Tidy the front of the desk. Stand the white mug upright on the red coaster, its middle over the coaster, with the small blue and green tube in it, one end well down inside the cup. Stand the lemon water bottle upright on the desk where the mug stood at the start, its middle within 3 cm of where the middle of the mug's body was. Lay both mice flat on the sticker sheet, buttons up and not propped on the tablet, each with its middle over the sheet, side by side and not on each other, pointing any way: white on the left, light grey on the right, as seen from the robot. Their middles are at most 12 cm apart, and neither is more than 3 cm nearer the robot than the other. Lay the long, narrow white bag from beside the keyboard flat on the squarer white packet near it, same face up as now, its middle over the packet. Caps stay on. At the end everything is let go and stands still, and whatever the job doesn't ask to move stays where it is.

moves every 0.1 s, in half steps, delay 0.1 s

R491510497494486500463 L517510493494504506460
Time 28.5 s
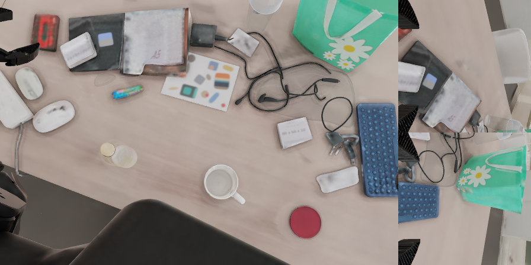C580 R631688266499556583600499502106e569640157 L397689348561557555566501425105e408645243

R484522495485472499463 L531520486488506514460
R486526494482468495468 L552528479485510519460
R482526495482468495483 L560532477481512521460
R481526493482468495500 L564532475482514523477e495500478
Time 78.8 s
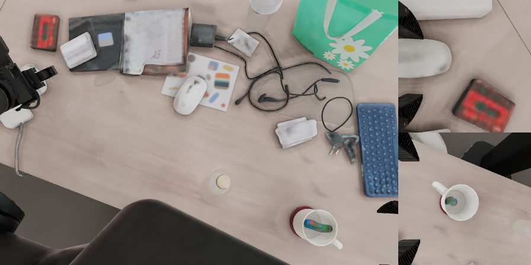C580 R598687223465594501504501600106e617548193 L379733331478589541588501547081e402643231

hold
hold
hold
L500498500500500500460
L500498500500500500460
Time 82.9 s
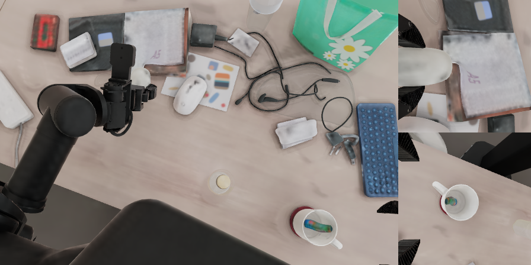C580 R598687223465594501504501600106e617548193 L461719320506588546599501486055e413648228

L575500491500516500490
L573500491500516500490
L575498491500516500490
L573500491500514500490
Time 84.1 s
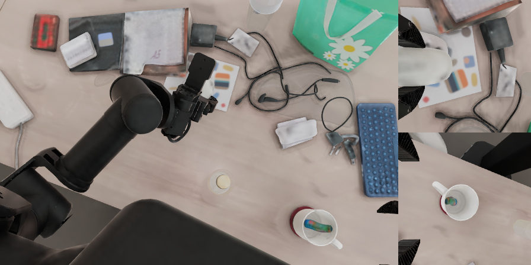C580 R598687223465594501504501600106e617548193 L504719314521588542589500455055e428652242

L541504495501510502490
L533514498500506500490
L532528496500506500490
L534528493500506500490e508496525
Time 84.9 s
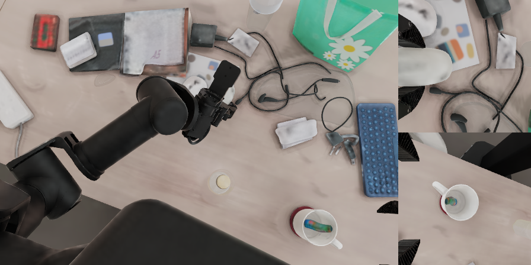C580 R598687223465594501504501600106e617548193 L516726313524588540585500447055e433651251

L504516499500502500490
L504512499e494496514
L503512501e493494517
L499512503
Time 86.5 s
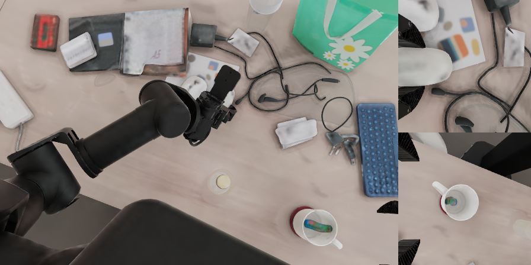C580 R598687223465594501504501600106e617548193 L517732312524589540585500447055e433650253

L500500500500502500513
L498500501500500500511
L496500501500500500505
hold
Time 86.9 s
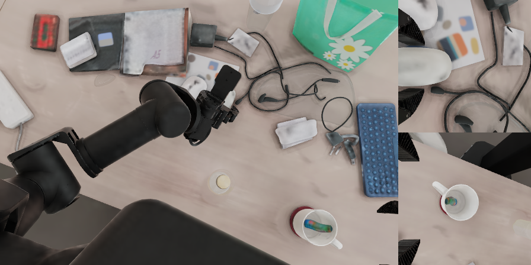C580 R598687223465594501504501600106e617548193 L517732312525588539584500446066e433650253

hold
hold
hold
L496486493
L491470486
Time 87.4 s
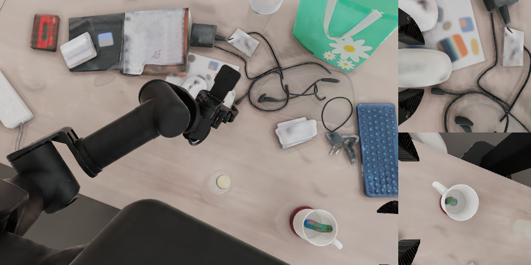C580 R598687223465594501504501600106e617548193 L517731312525588539584500446067e432650253

L487450479
L483438474
L482428470
L479422467
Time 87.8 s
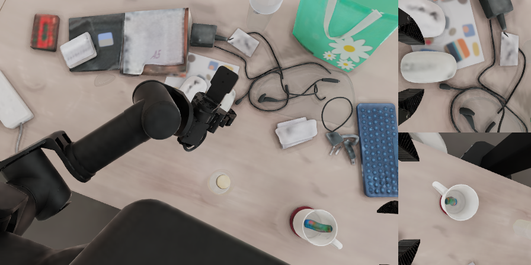C580 R598687223465594501504501600106e617548193 L514721307525589539584500446067e428650249

L478418465
L476418466
L488452483
L499484498e494498502
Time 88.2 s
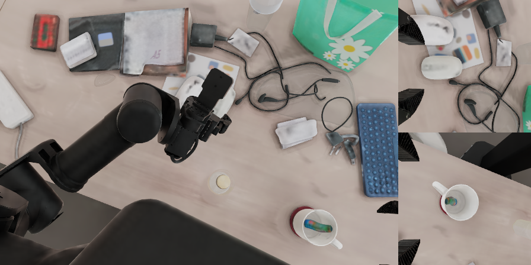C580 R598687223465594501504501600106e617548193 L509704300525588539584500446067e424651244

Le496498508
hold
hold
hold
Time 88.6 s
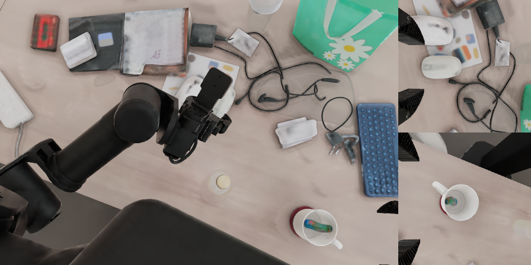C580 R598687223465594501504501600106e617548193 L509704300525588539584500446067e423650244

hold
hold
hold
hold
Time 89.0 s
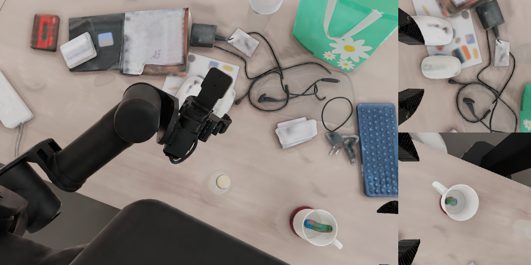C580 R598687223465594501504501600106e617548193 L509704300525588539584500446067e424650244

hold
hold
hold
hold
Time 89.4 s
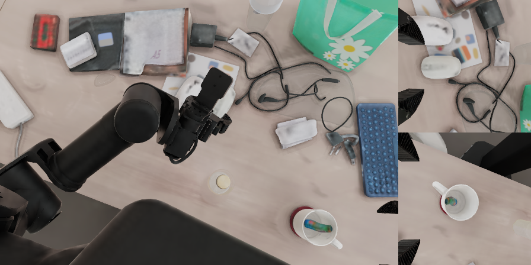C580 R598687223465594501504501600106e617548193 L509704300525588539584500446067e424650244

hold
hold
hold
hold
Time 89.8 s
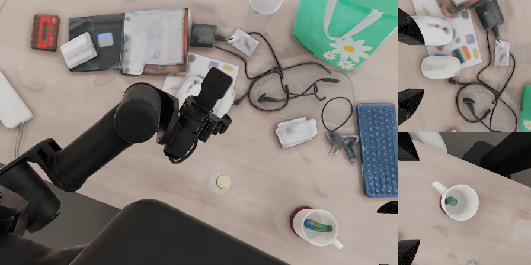C580 R598687223465594501504501600106e617548193 L509704300525588539584500446067e424650244

done
